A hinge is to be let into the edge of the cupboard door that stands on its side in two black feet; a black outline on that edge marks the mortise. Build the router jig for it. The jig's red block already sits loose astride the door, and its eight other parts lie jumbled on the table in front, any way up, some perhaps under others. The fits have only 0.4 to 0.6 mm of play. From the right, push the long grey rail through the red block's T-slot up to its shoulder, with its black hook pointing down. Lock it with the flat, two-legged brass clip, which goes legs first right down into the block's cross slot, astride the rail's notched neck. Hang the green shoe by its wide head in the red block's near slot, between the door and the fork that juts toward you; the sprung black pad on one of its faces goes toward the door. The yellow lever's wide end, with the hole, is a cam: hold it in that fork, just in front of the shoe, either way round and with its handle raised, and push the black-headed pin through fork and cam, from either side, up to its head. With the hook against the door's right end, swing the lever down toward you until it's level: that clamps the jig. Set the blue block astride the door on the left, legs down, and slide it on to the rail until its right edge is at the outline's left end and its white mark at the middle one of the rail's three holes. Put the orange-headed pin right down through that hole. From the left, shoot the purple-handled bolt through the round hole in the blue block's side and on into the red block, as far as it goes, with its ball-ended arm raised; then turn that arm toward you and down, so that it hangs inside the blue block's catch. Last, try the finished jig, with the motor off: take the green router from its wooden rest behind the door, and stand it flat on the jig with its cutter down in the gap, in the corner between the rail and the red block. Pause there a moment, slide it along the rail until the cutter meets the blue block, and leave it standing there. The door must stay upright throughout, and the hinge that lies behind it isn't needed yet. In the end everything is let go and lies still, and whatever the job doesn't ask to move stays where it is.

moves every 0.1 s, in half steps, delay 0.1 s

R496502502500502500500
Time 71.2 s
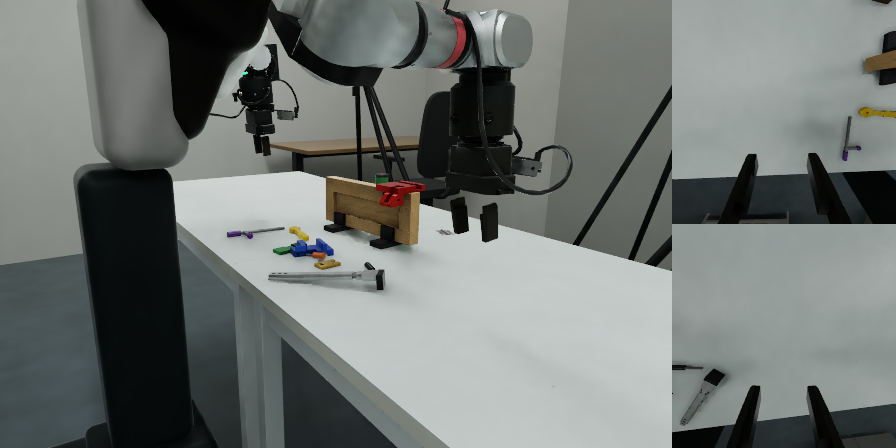C514 R551551430518598504542496409050e502480388 L448539604525596513547500412049e389494570

R491504507501504503500
R473510519499510509500
R456516530500516512500
R437526546501522517485e505514515
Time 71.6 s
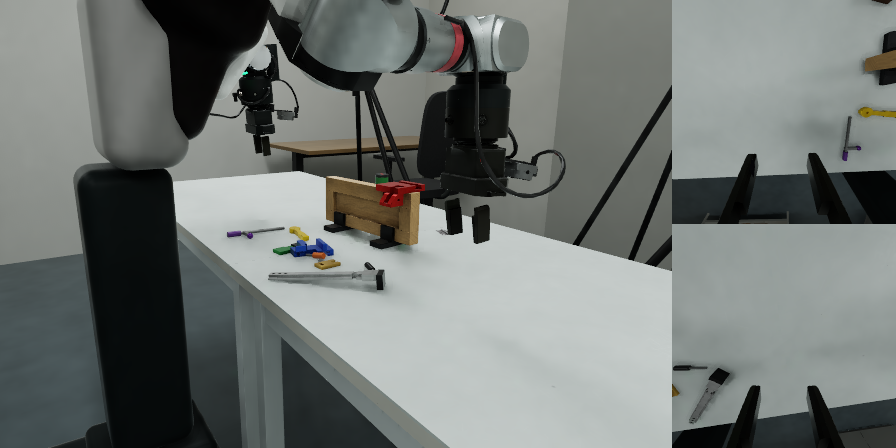C514 R546553433514599502535497406050e502482390 L448539604525596513547500412049e389494570

R425530555501528522485e508518519
R418532558500528523492
R414534562500530523500
R414534562500532523500
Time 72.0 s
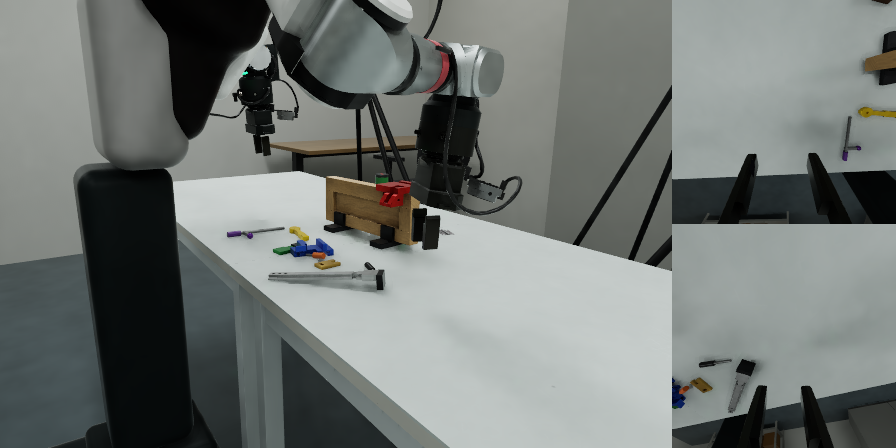C514 R529559445498600501512501401036e501487394 L448539604525596513547500412049e389494570

R415534561500532523500e494522522
R417532560501530522500e496516519
R420532555501528522500
R432526548500524519500
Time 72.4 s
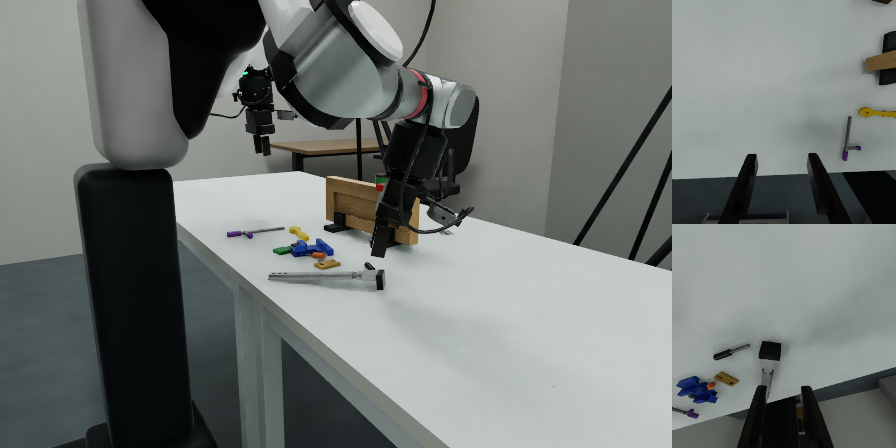C514 R512566457482598503488501401036e498493400 L448539604525596513547500412049e389494570

R444520539501520514500
R468512523499512509500e501502503
R482508510500506504500e511492497
R499504502
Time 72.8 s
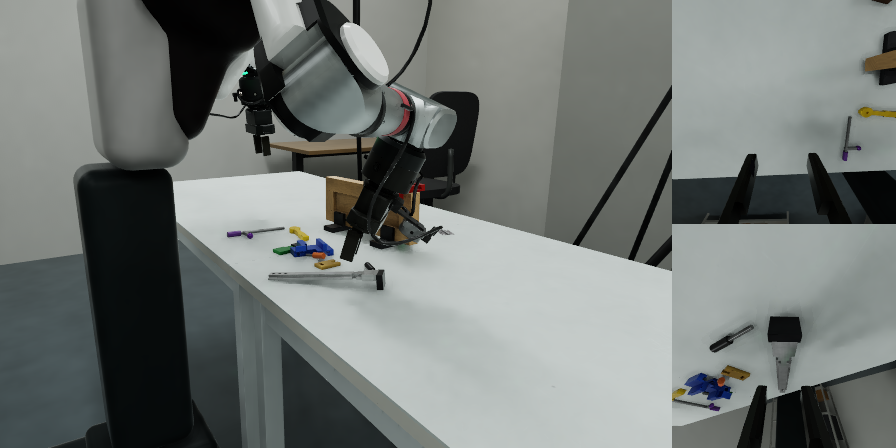C514 R504569462475597505478500402036e496496402 L448539604525596513547500412049e389494570

hold
hold
hold
R499508502
R497516501
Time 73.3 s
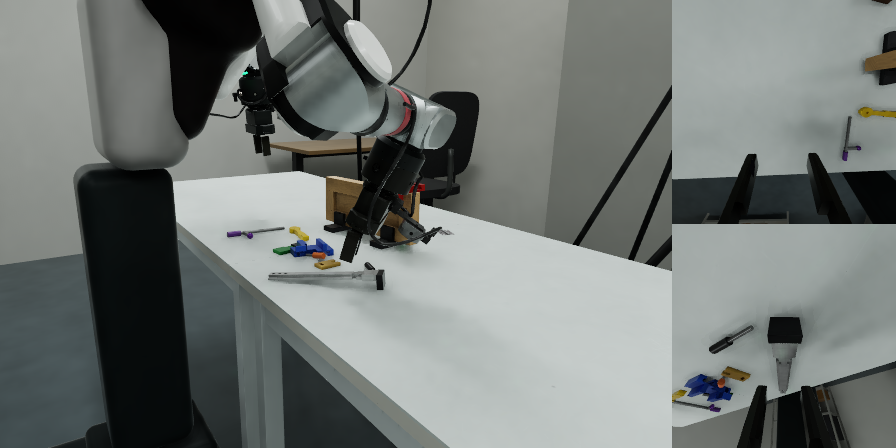C514 R504570462475597505478500403036e496496402 L448539604525596513547500412049e389494570

R495532501
R493546503502500501500
R493540500
R495530501
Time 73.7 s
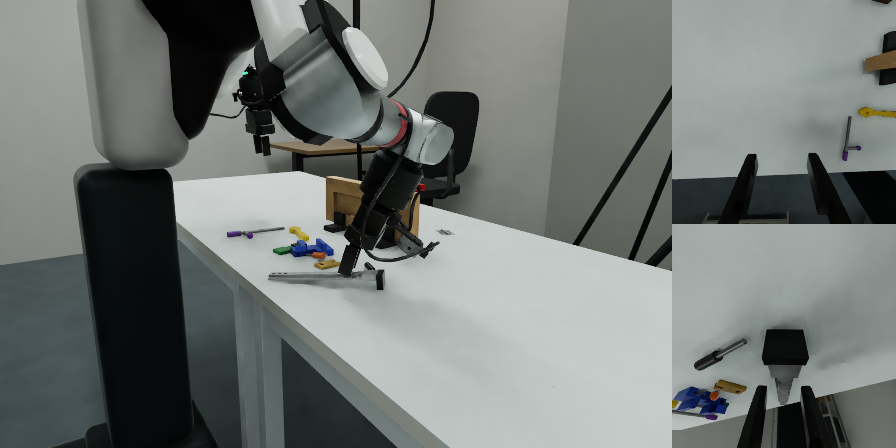C514 R503577462475597506478500403036e495497404 L448539604525596513547500412049e389494570

R496518502
R498508503
hold
hold
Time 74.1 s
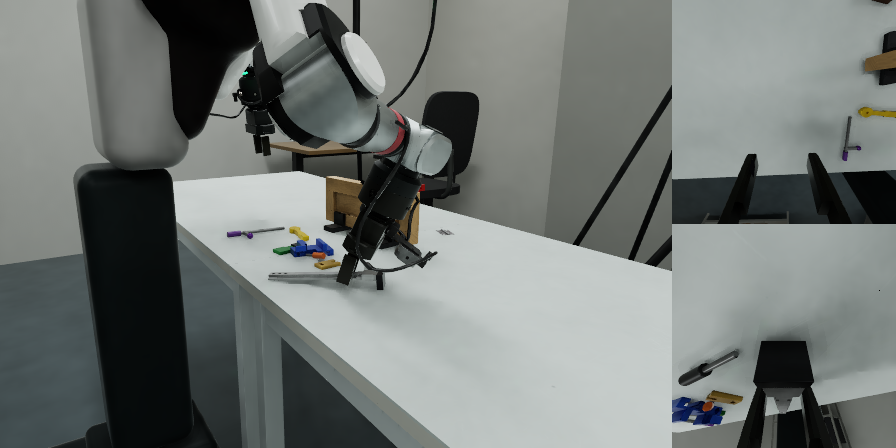C514 R502580462475597506477500403036e495498405 L448539604525596513547500412049e389494570

R500502500500500500476
R500502500500500500476
R499500502500500500487
R499500502500500500491
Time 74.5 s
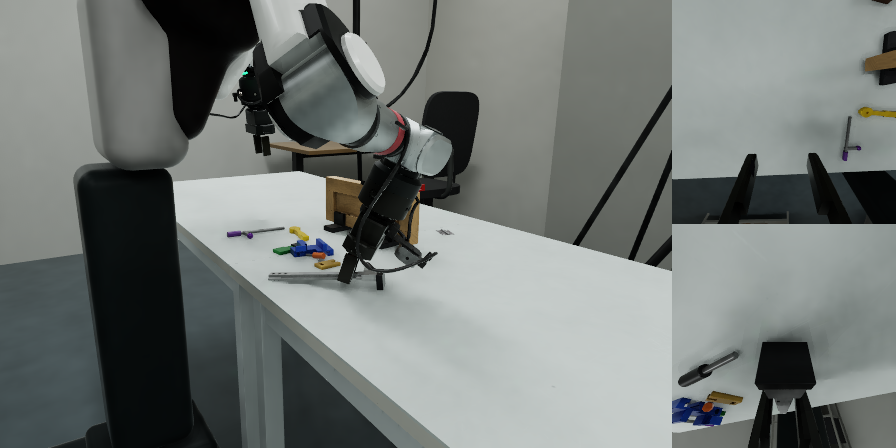C514 R502580462475597506477500403021e495498405 L448539604525596513547500412049e389494570

R500500500500500500491
R500500500500500500491
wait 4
R500498500 L506500494500502500500
R500494500 L511500490500506500500
R500478500 L532500470501518498500e497480524
R501464498 L551502454499528497500e503476534
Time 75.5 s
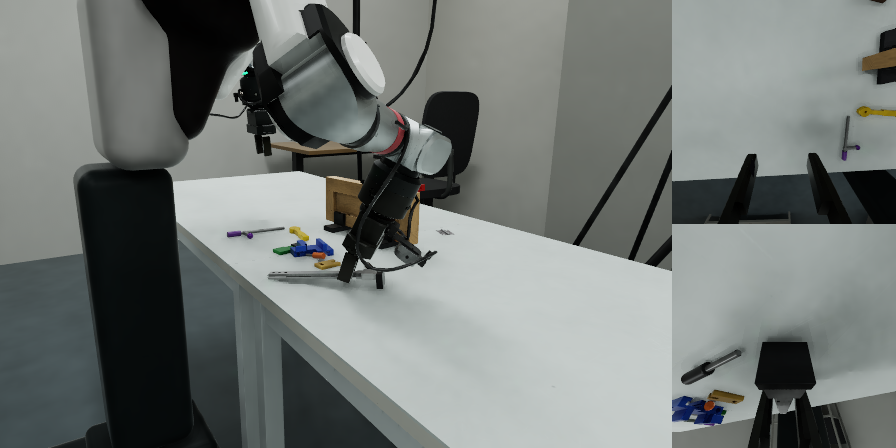C514 R502578463475597506478500403021e495497404 L451539601527596512542500409049e391494571

R510438499500506500490 L567504435498538499460
R513416501502510501490 L582502426499544497460
R527402505502512501490 L591500419500548496465e555492540
R537396508501516503490 L591500419500548496484e562484544
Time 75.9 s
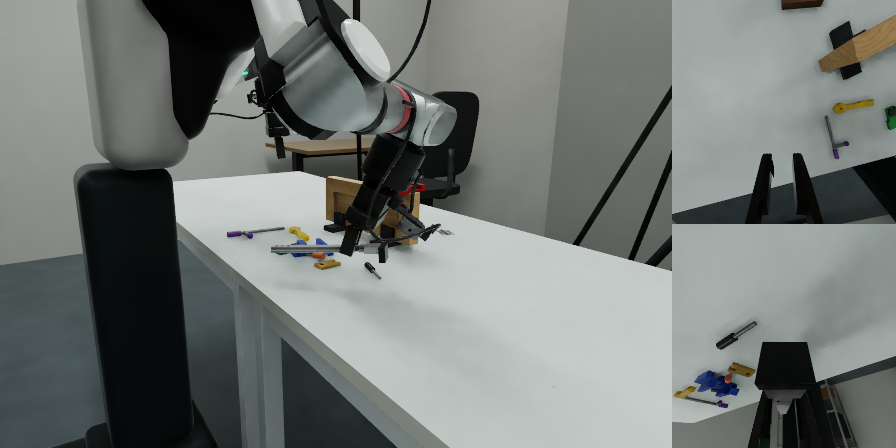C514 R504562464474596508471500404021e498493401 L467540586530595502513498401001e398492577

R556398515502520501490e559456484 L588500420500548496500
R568404520503522499490e571446487 L591500419500548496500
R587420522501522498490 L592502417499548497500e594494519
R595432529502524501490 L590500416499546497500e598486519
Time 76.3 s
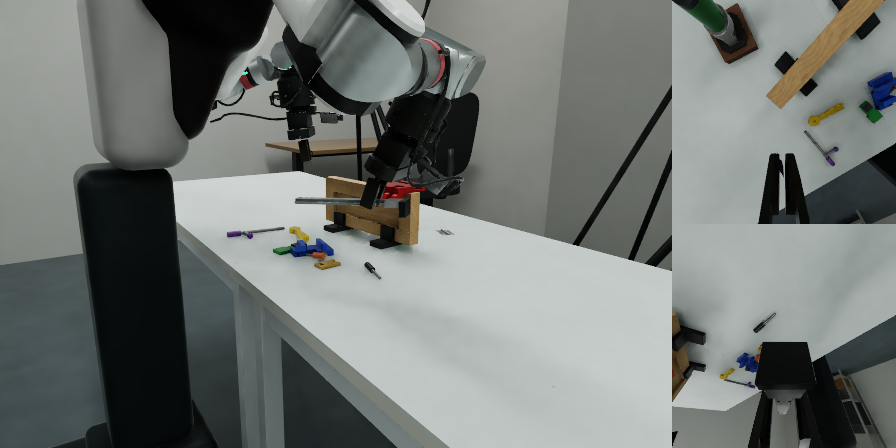C514 R517543468474596513456501410021e509486400 L485540569531594490478497403000e414492581

R604452532502526501490 L589500421500546496500
R610468534502526501490e565456527 L592500417499548495500
R610488534501526503490e564456534 L592500417499546495500e602486486
R614504531502526501490 L592500417500546496500e604476483
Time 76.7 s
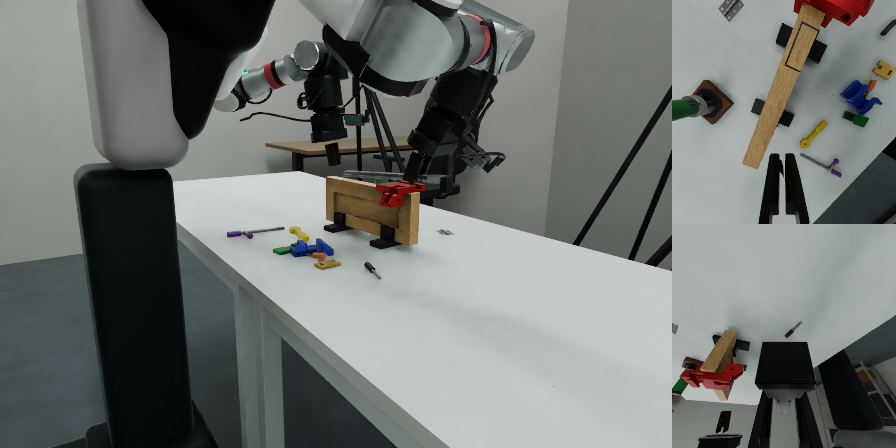C514 R540537474476595519440500420021e520481407 L503541552529593479446498416000e434490580

R608522534503526502490 L587500421502546497500
R607534536502526504490 L584502422500542496500
R589542535501524503490 L566512437499530497500
R576544536502522501490 L549520450498522499500
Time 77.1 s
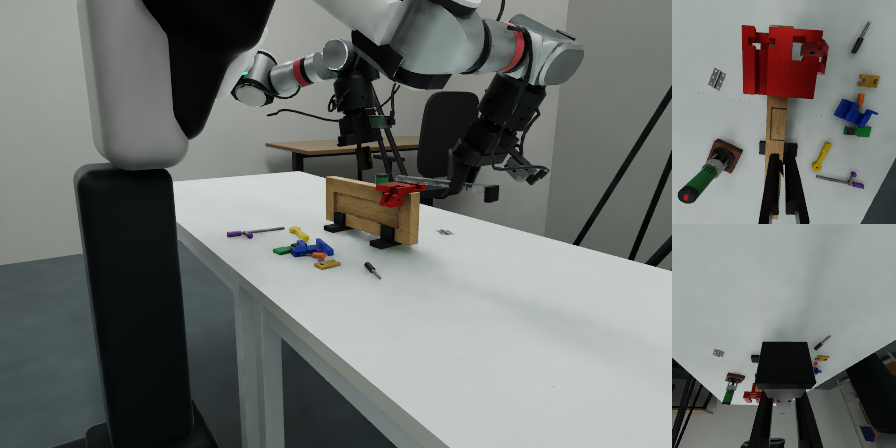C514 R561544481478594524426500433021e528480420 L519542537524593472424500435000e450487574

R548536529502514501490 L530526469500512500500
R530526525501510503490 L519526481
R513512517 L509518489
R503502511 L504510493e503494502
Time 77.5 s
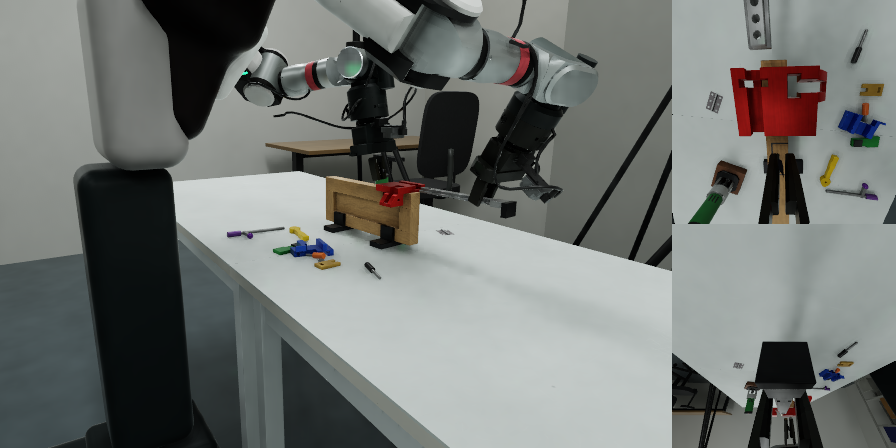C514 R568550486479594526421499439021e531479430 L524547533522593471421500439000e456487569

R500498504 L502504497e501494505
hold
hold
hold
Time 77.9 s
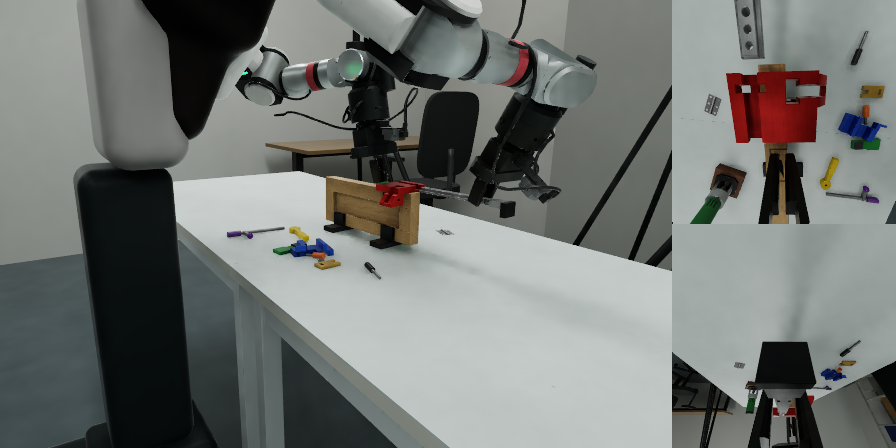C514 R568550487479594527421500439021e531479431 L524548532523593471421500439000e456487569

hold
R499500502
R497500505
R494500510501502498490
R491500515
R494500510
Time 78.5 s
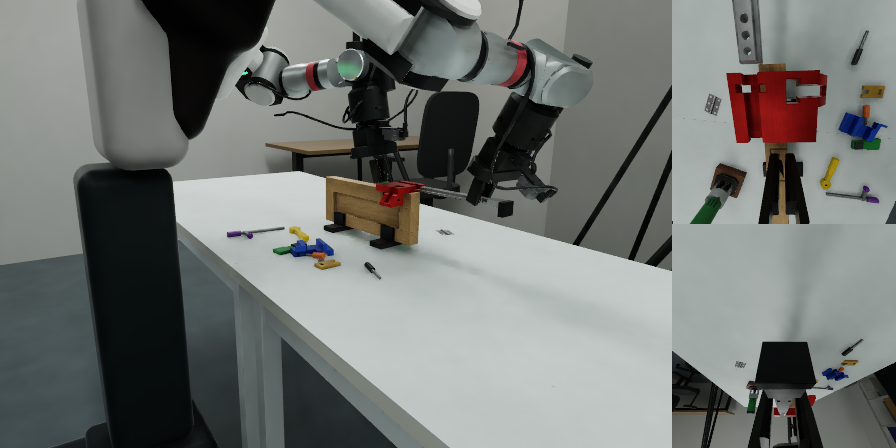C514 R567550488480594527420500439021e530480430 L524548532523593471421500439000e456487569

R496500507
hold
hold
hold
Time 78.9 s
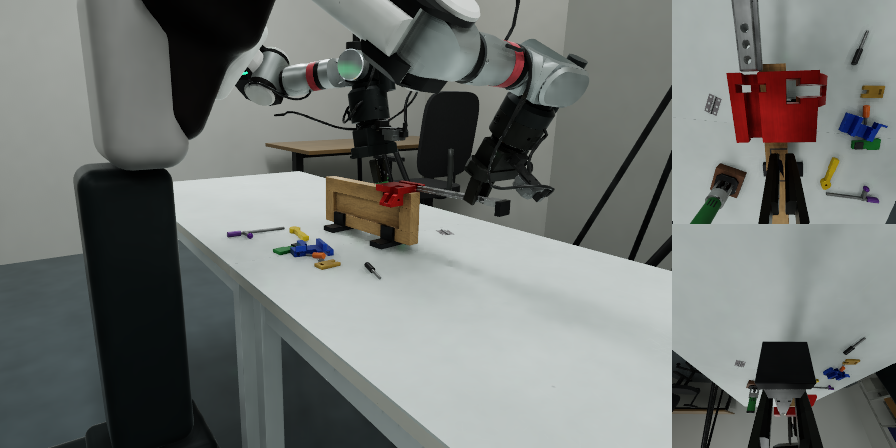C514 R566550489480594527420501439021e530480430 L524548532523593471421500439000e456487569

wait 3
R497500505
R493500508
R492500509
R493502508
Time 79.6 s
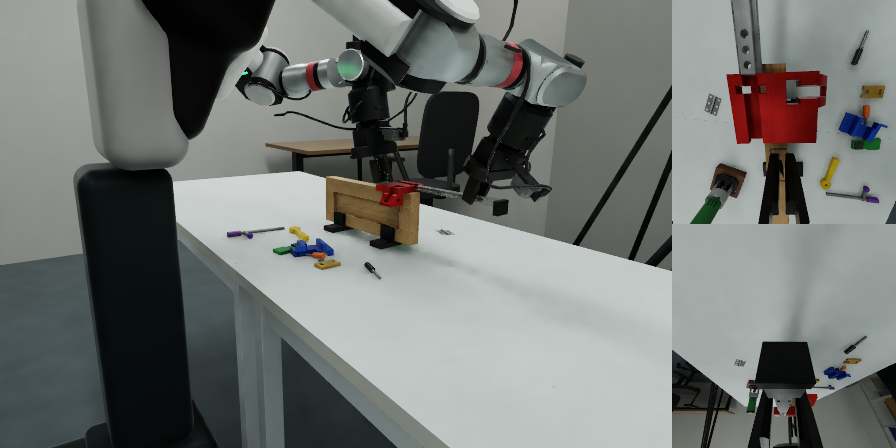C514 R565550490480594527420501440021e530481430 L524548532523593471421500439000e456487569

R494502506
R495502504
R495502504
R496500502
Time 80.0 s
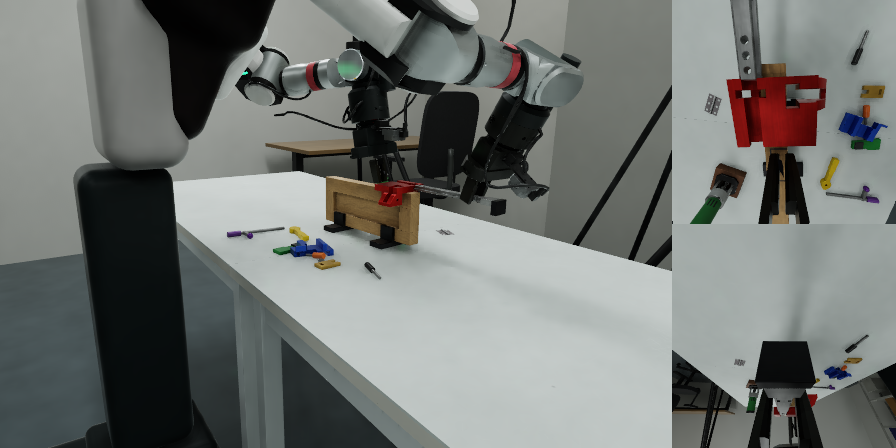C514 R565550491480594527420501440022e530481430 L524548532523593471421500439000e456487569

hold
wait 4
R499500502
R498502503
R497502505
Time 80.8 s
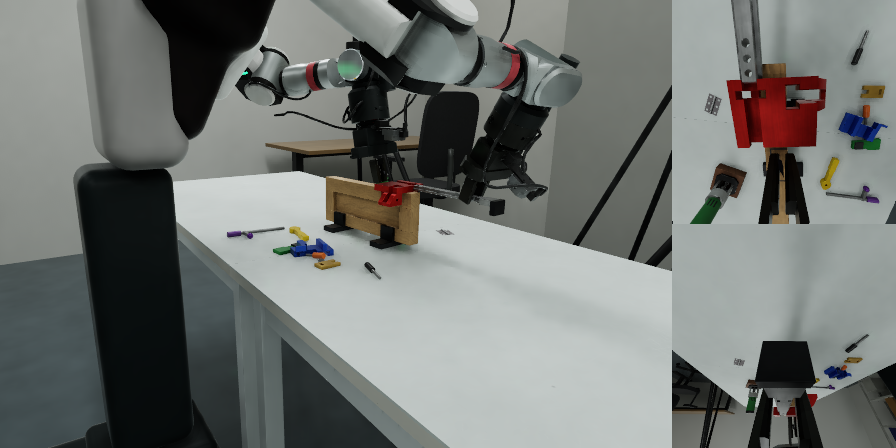C514 R564550492480594527420501439021e529481430 L524548532523593471421500439000e456487569

R496502507
R496502507
R498500503
hold
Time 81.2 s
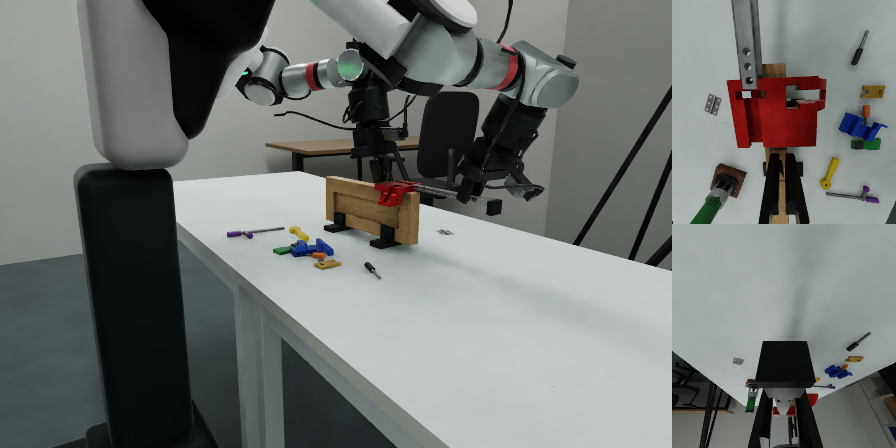C514 R564550493480594527420500439021e529482431 L524548532523593471421500439000e456487569

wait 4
R501502503
hold
R494500510
R490500517500498500490
R486500524
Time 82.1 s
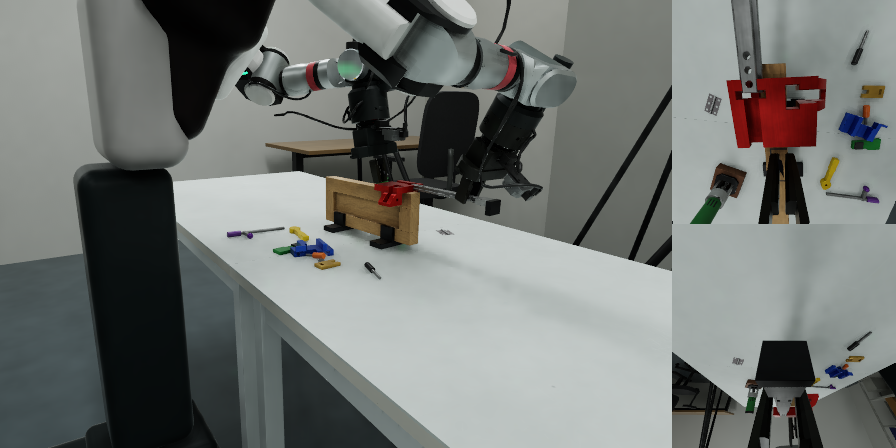C514 R562550494480594527421500439021e529482431 L524548532523593471421500439000e456487569

R484500523
R487498518
R492500514
R494500510
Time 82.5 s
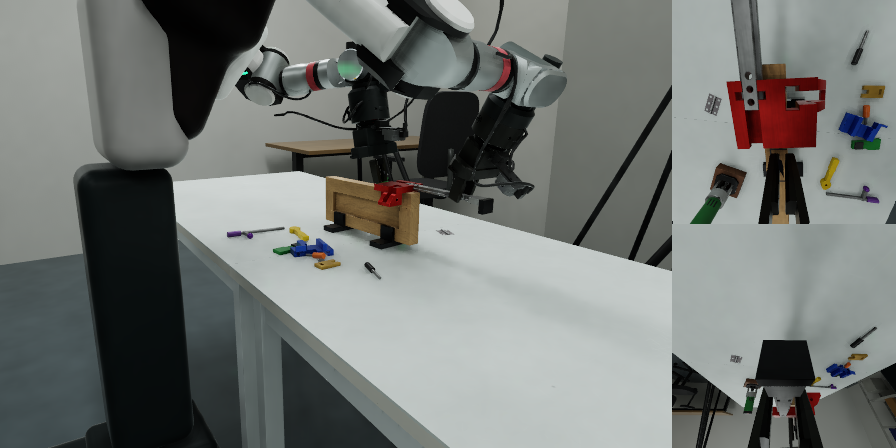C514 R561550497480594527421500439021e528483432 L524548532523593471421500439000e456487569

R495500509
R496500507
R497500505
R497500505
R497498505
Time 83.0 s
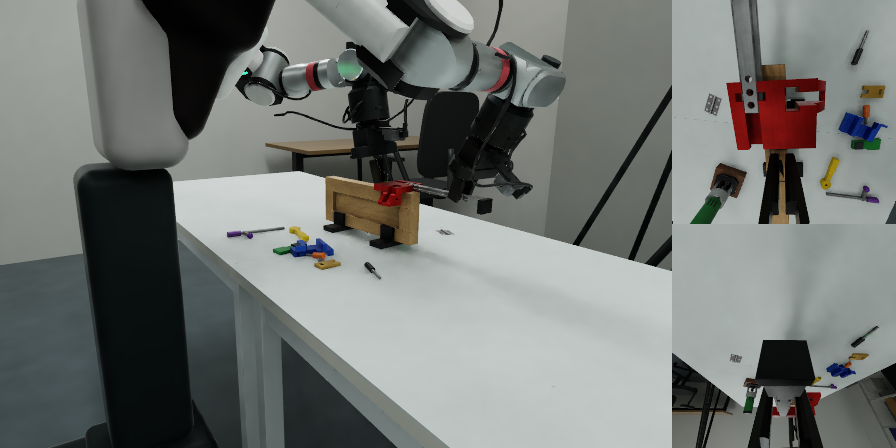C514 R560550498480594527421500439021e528483432 L524548532523593471421500439000e456487569

R498498503
hold
hold
hold
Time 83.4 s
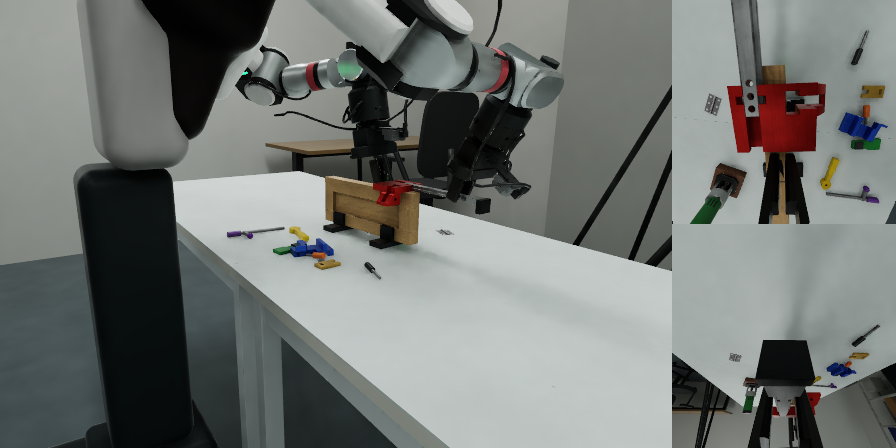C514 R560550498479594527421500439021e528483433 L524548532523593471421500439000e456487569

hold
R497498505
R491500511
R479500527
R466500540498500499490
R462500547
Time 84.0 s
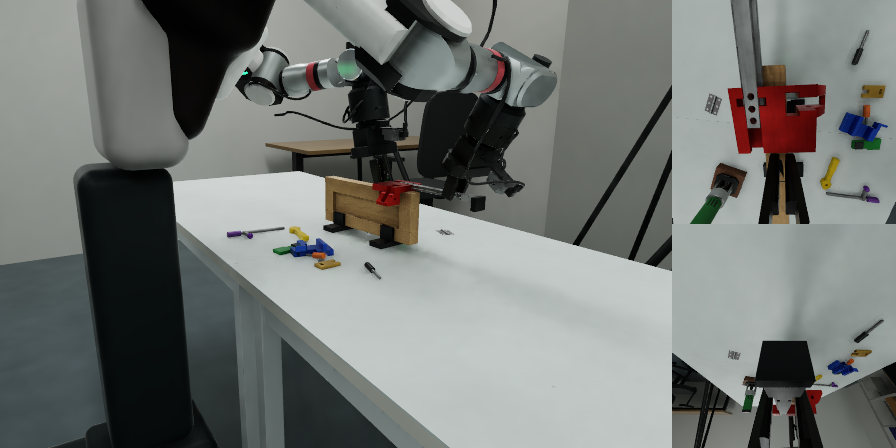C514 R556550503480594526421500439021e527484434 L524548532523593471421500439000e457487569

R462502547
R469502540
R471502536
R482502522
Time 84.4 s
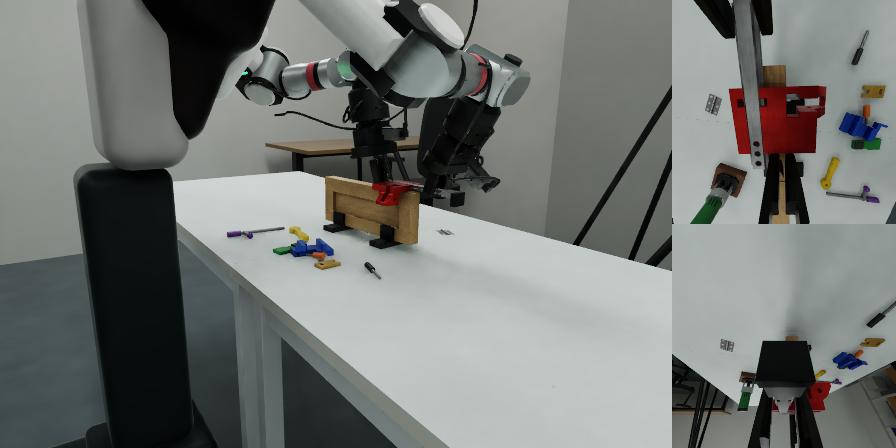C514 R549550512480594527421500439022e526486437 L524548532523593471421500439000e457487569

R491502511
hold
hold
hold
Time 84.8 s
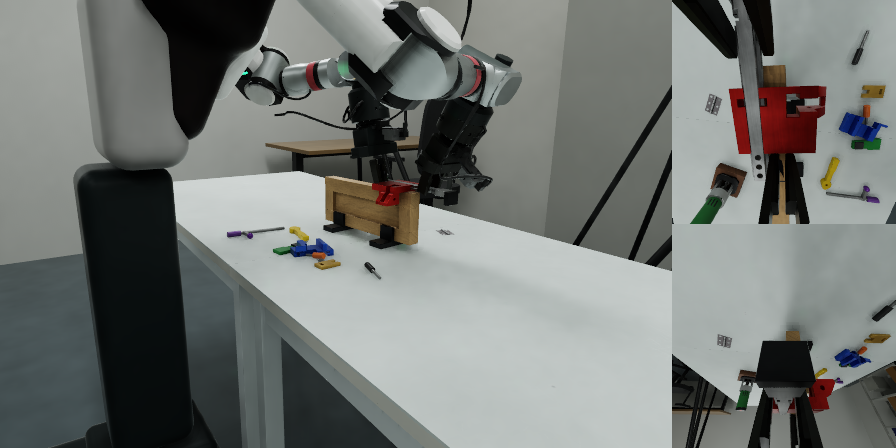C514 R548550514480594527421500439021e525487438 L524548532523593471421500439000e457487569

hold
R501502498498500499514
R501502498498500499509
R500500500500500500505
hold
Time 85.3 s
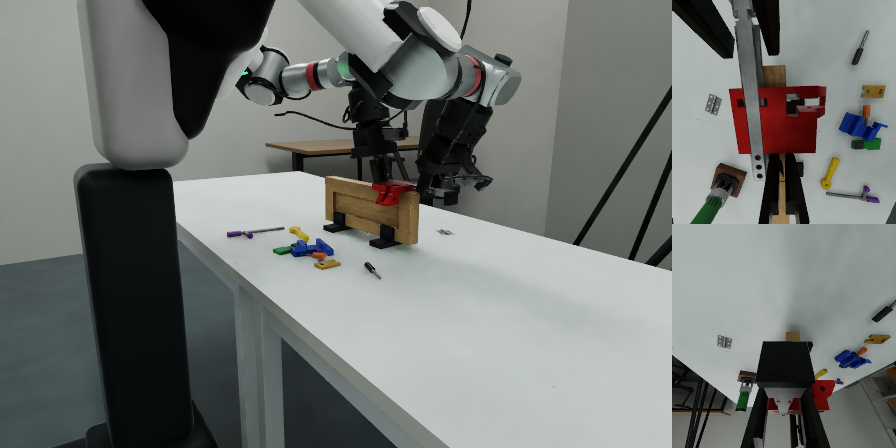C514 R548550514480594526421500439030e525487438 L524548532523593471421500439000e456487570

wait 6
R501498498 L499498502
R502494497 L498496503
R506476490 L491484511
R512462484 L488472516
R528448468497500498470 L478462529500492500500
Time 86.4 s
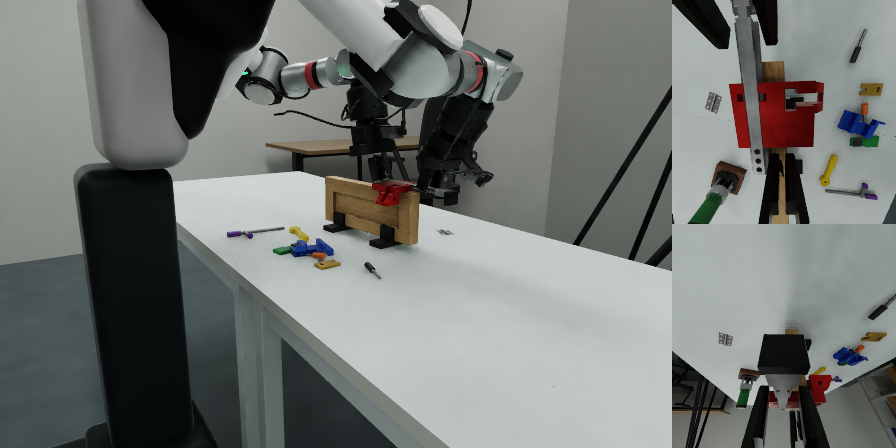C514 R549545512480594526421500438030e527485436 L522545534522593471421500439000e455486572

R537440454495500497470 L468458537501486503500
R551462442496502495484 L452472553503474507530
R553492434496502495500 L440484562504464509530
R542532441495502497500 L427496571503460511521e447482554
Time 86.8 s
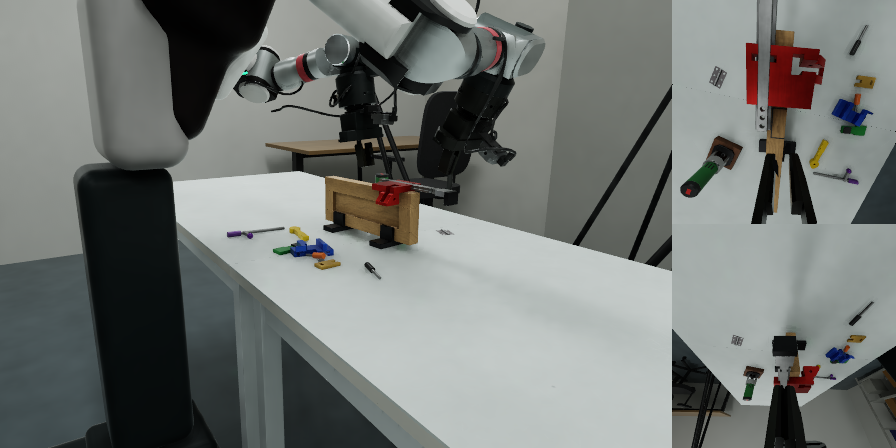C514 R558538501482596524421501438000e529481432 L513539544523594476434498425026e448484579

R531558456495502497500 L425502574502456513500e441474556
R514560476 L421506581505456515500
R502550492 L421506577505456515500
R498530499 L421504577504454512500
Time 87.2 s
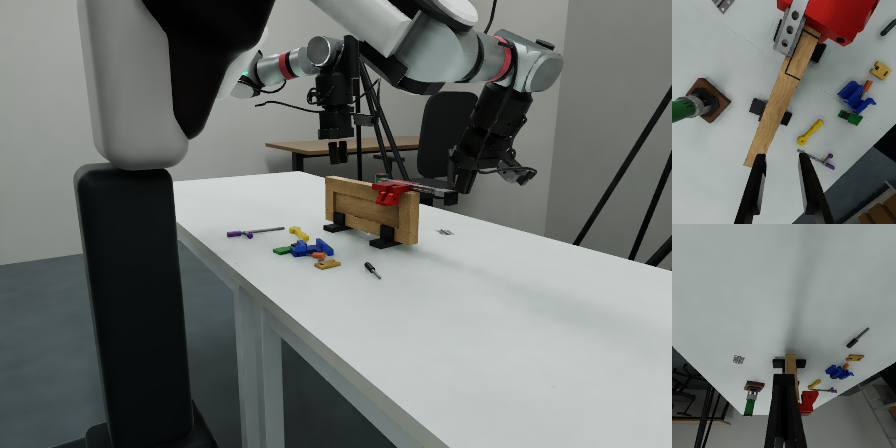C514 R562548496484596522421501439000e529482430 L497540559520597486463494407029e435480588

R497516498 L421504577504454512500e433462542
R498506499 L419506577503454514500e438452542
R498504499 L420504578505456515500
L423504575504456512500
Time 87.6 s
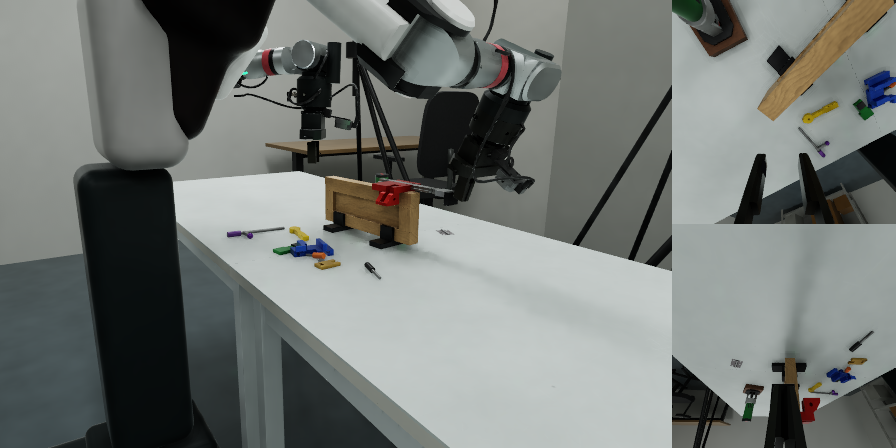C514 R561550496484596522421500439000e529483431 L480541575514599494497495400029e422474595

L425504574504456512500
L435504561503464511500
L450502549502470508500e466462514
L470500531501482505500e483468513
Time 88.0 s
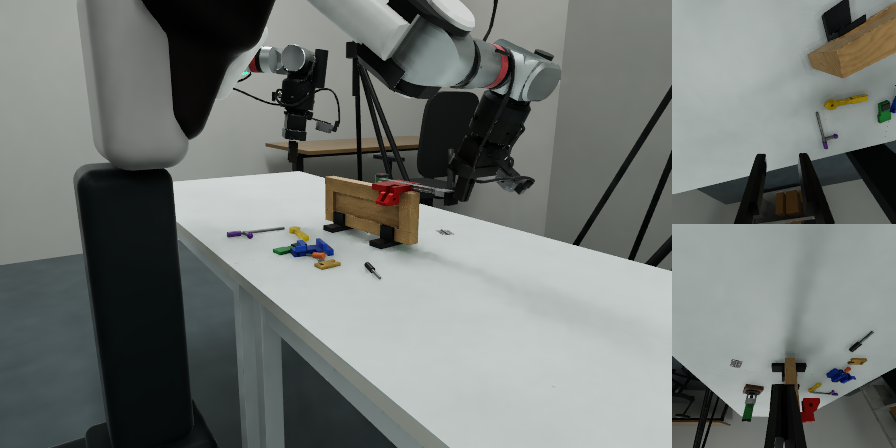C514 R561550496484596522421500439000e529483431 L467542587508600499525497403029e413469598

L483500520502492504500
L494500506
hold
hold
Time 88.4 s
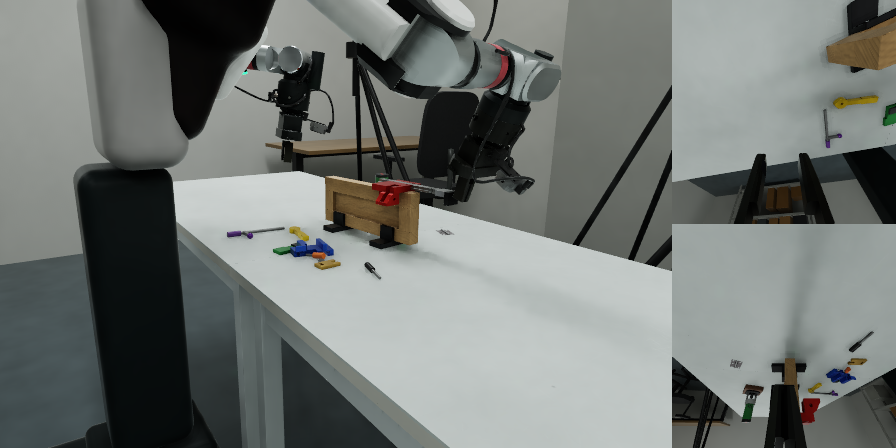C514 R561550496484596522421500439000e528483431 L465542590506600500528499404029e411466599

hold
R499500502
R497500505
R490500513
R485498521
R474498531
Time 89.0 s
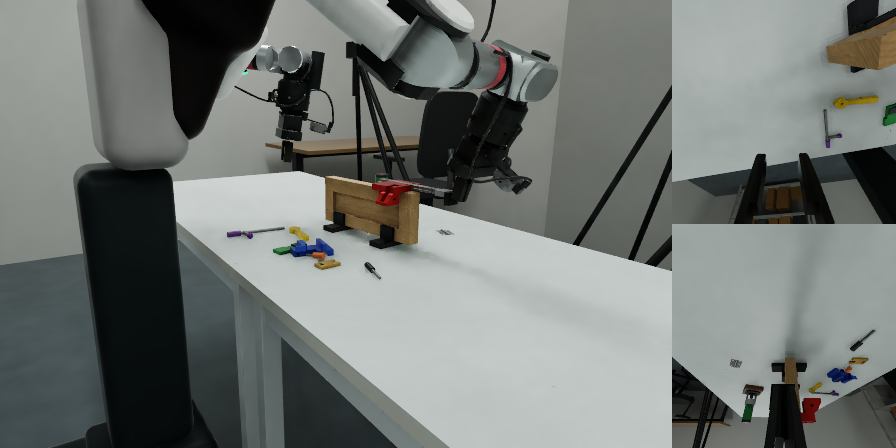C514 R560550498484596521421500439000e528483432 L465542590506600500528499404029e411466599

R469500540
R464500544
R464498544
R467496543
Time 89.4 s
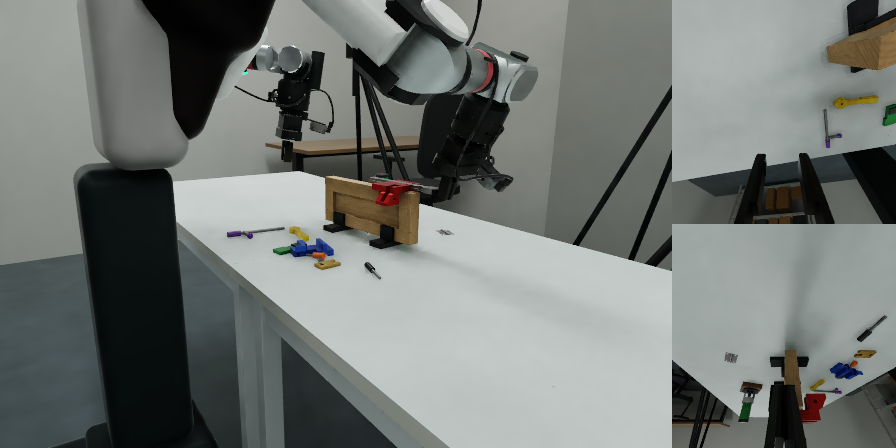C514 R553551506484596521420500439000e527485435 L465542590506600500528499404029e411466599

R472498539
R481498528
R486496520
R494496510
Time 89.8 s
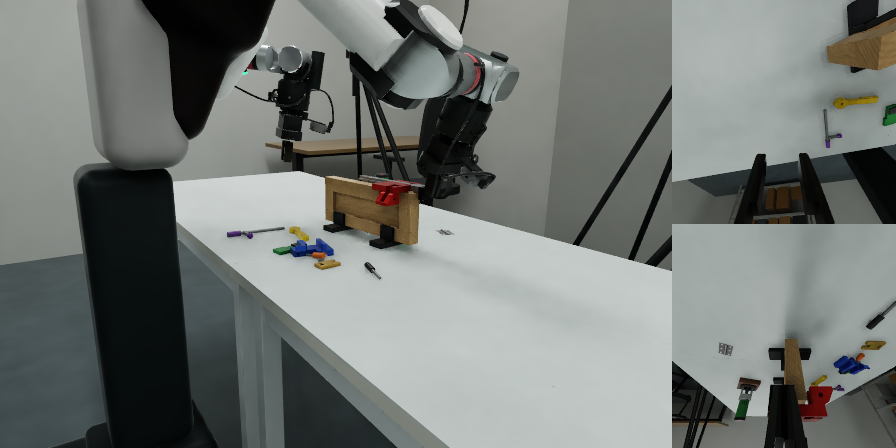C514 R549551512484596521420500439000e526487437 L465542590506600500528499404029e411466599

R495498509
R497498505
R498498503
R498498503
R498498503
R498498503
R498498503
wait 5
R501498498 L502498497500498500500
R502496497 L504498493497494501500
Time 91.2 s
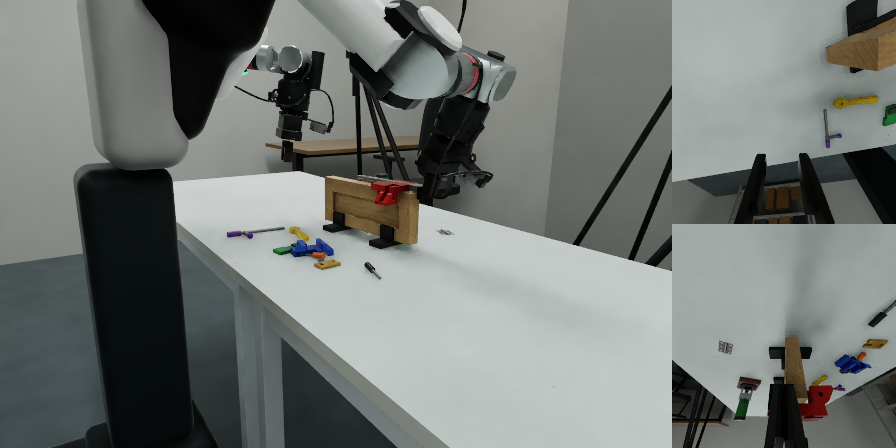C514 R548550513484596521421500439000e526487438 L465542590506600500529499404029e412466599

R503484490498498499500 L512492479492484505500
R506472483499494497500 L520486470490472508500
R493470477500484493500 L533480457486462508511
R481474470497474489500 L536476447484456511511e545502499
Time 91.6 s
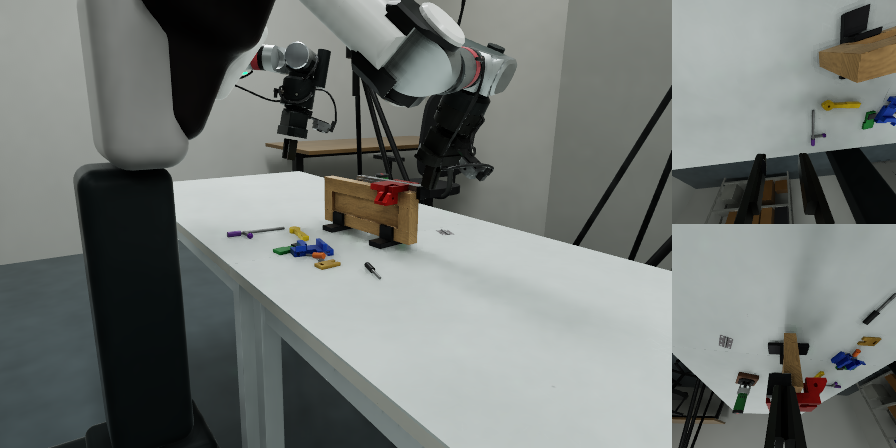C514 R547545511485596522425503434000e526486436 L469539583501600494548494412034e416468598

R456488464495460485532 L539474442481452512506e547496500
R441500462494452483532 L540474445484452511500
R429512460492448481523 L538476444483452513500
R427516459493448480505 L539474442481452512500
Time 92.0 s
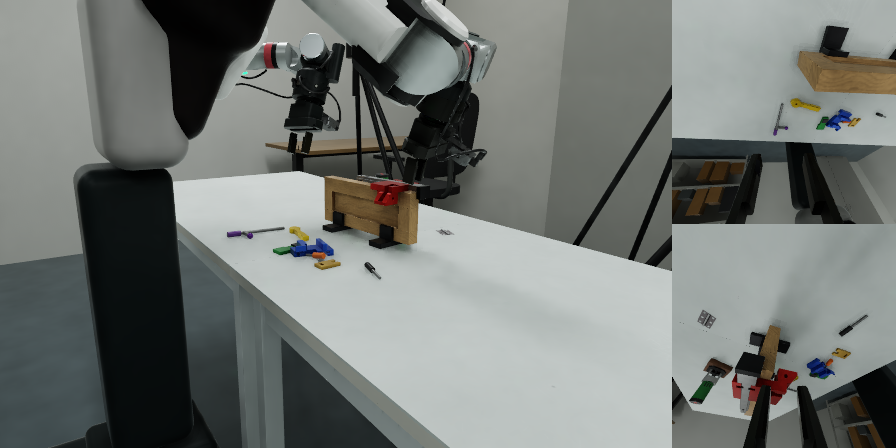C514 R535543506490598515452508413031e526486431 L476534571497598480577490437040e424469598

R424520459495448481500 L539474442482452510500e523496500
R421524460494448483500 L539474442482452510500e518490501
R425532462494446483500e499496483 L536474447483452513500
R429538462495446481500e500496488 L537476445481452512500
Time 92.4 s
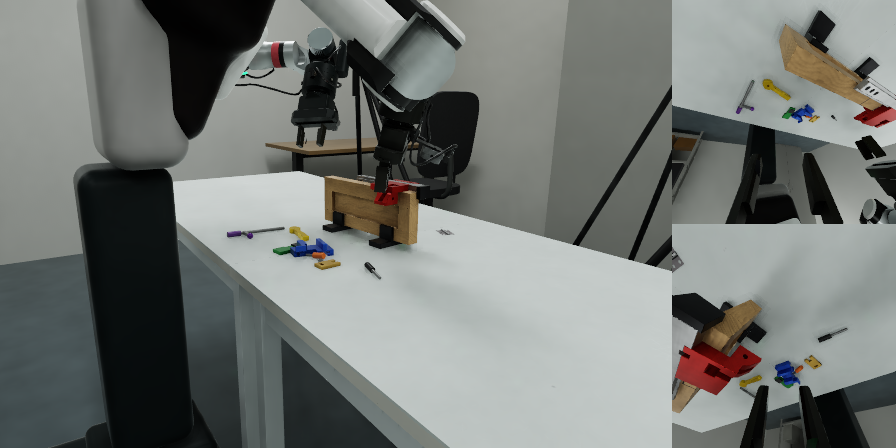C514 R517547499497599510490510401032e524487427 L484528559498594467595492471040e428470597

R437548465495446478500 L539476442481452512500
R437554469495446481500 L538476441481452512500
R444566473496448484500 L536474440482452510500
R453574477496448484500 L535474442481452512500
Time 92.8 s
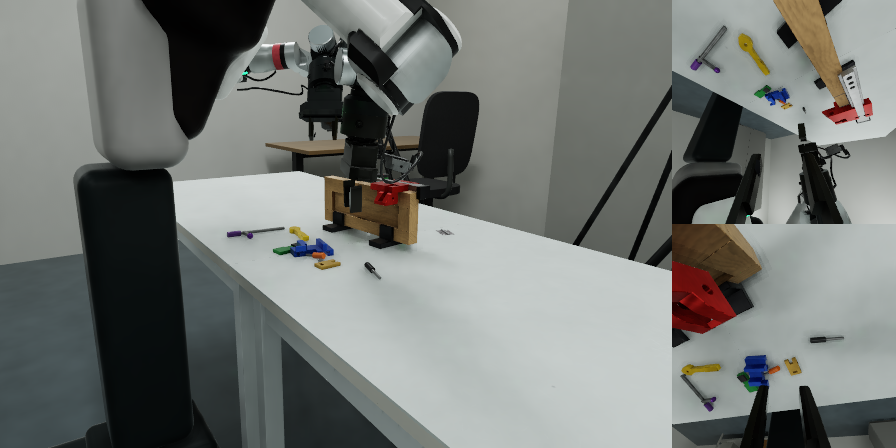C514 R504558494508599510531507405032e522489427 L493523547505589455600499510040e428473595

R467572480496456484500 L535476442481454512500
R479566485495466485500 L535476442482454510500
R491544488496480491500 L529480452486462508500
R499524490498488496500 L524484461487470506500
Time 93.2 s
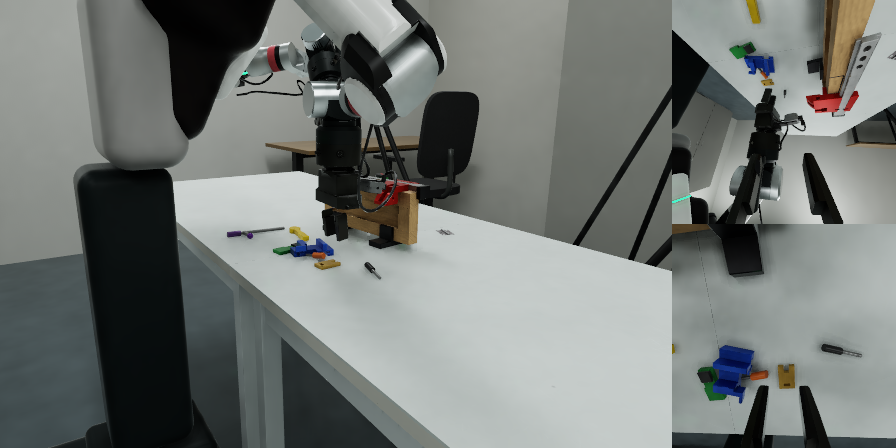C514 R498570492514598511555501417032e519493429 L500518536515584447590511541040e426476594

R507512492498496496500 L514492476492482505500
R508506495 L505496487496492502500
R508504495 L503500495
R509504493
